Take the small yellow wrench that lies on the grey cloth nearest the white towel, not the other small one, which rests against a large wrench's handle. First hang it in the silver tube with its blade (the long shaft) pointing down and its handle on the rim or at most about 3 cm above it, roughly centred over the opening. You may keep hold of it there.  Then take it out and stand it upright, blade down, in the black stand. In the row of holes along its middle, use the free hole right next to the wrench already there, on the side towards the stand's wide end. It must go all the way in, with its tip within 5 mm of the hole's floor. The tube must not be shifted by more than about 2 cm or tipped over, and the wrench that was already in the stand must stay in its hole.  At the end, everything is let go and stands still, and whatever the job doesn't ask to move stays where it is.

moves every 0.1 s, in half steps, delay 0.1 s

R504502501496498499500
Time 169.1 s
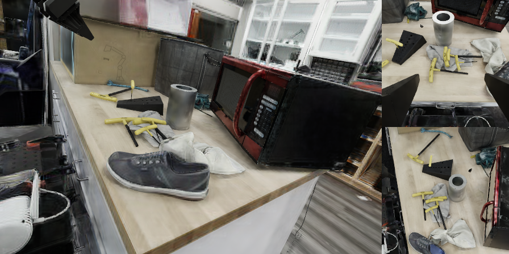C522 R436510387561566544559499419087

R507502503492494499500
R519508507484488498500
R527508513476482495500
R544520519464470492500
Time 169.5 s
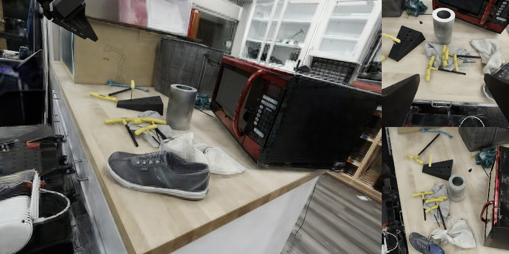C522 R439511387560569542563492423086

R556526522455462493500
R562538522451454494500
R564544523451452494500
R565550521453450494500
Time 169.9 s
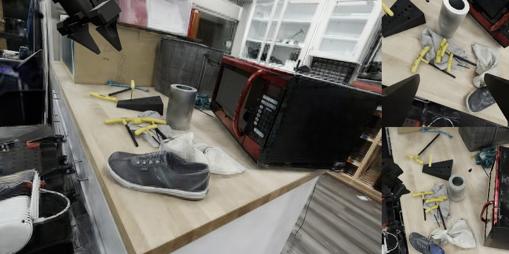C522 R450518391551578535581470449086

R565554521455448495500
R560564517458446498500
R559570513459444501500
R558576512461440502500
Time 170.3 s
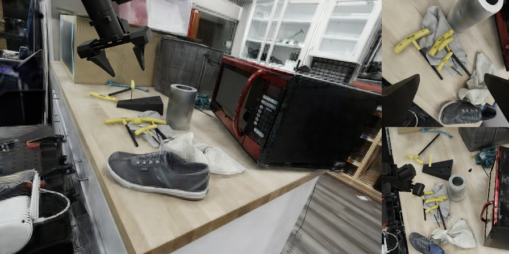C522 R462530394540588527592461493086

R555582509462440504500
R550586505466438504500
R544592502469438507500
R535580499476448506500
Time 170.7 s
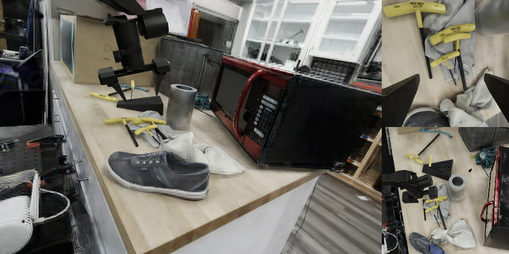C522 R473547395525595520586469541086

R529568497483456506500
R519546497490470505500
R510528497493482502500
R504510500497492501500
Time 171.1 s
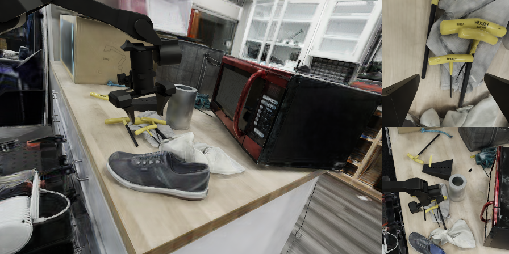C522 R477560394515598515572479566086

hold
hold
hold
hold
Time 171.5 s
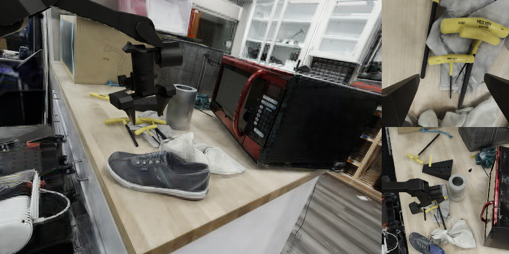C522 R478560394514598515571479567086

R498516510496498499500
R498530516494496498500
R497540518
R500536515496498499500
R503532510
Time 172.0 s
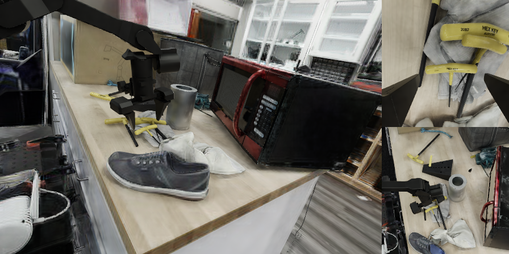C522 R477566397515598513569480570086

R502528507
R501516503500500500482
R503506499500502500482
R502500501500500500491
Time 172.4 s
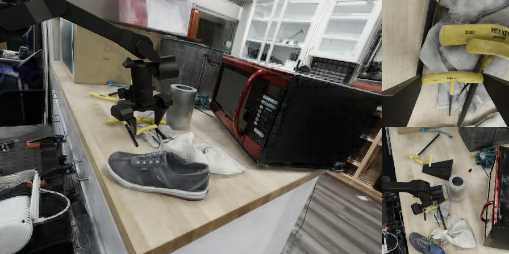C522 R477570398515598512569481570077

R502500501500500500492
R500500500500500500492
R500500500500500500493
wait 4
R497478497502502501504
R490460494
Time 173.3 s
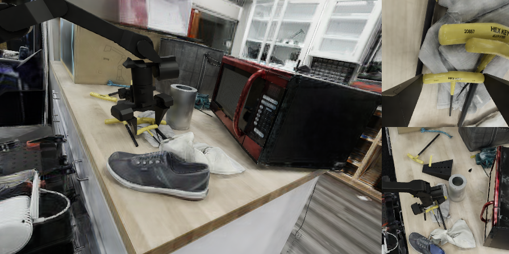C522 R478570398515598512569481570075

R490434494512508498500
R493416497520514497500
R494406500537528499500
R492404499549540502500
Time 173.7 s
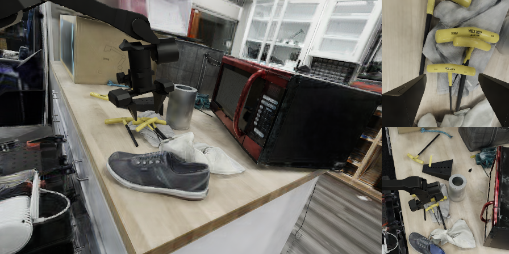C522 R476556397518596520574473562068

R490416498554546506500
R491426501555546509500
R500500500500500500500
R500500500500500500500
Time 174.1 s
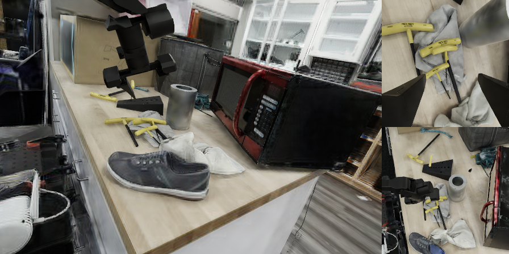C522 R476541398526586543588461526069

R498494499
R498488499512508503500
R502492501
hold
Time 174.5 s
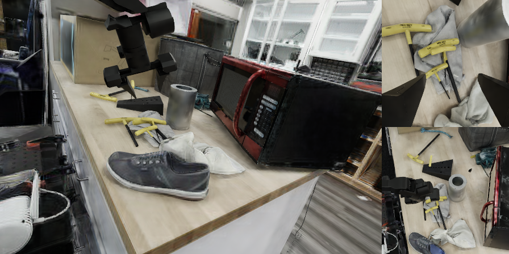C522 R475541397525586543588461527069

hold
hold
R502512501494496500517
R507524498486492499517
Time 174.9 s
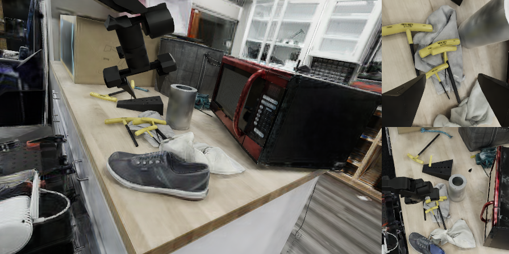C522 R475542397525587543588461528074

R512546498471482497507
R514562497463472496500
R514574493456464498500
R513574490455462499500
